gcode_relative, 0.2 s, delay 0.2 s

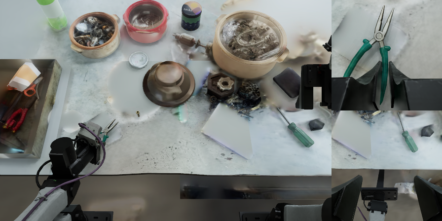R 279 -354 306, 45 0 -89, 1 -100 1, 87. L 263 262 32, 79 -33 -51, -40 -92 -2, 11. Camera -5 17 862, 43 2 -90, 0 -100 -2

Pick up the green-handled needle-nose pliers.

T2 G91 G1 X-2.4 Y-14.1 Z2.0 A-1.6 B0.3 C1.5 S0.0
